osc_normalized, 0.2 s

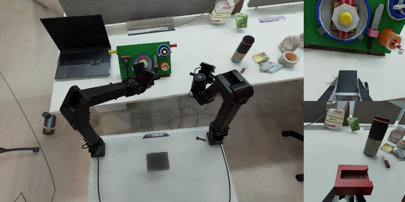R 368 -347 106, 77 -63 -15, -61 -78 15, 20. L 340 24 117, 71 -18 -68, 2 -96 27, 26. Camera -198 31 886, 46 -3 -89, -10 -100 -2

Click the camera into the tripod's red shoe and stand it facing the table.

[-0.058, 0.171, 0.001, -0.044, 0.030, 0.123, 1.00, 0.046, -0.019, 0.029, -0.081, 0.169, 0.002, 1.00]
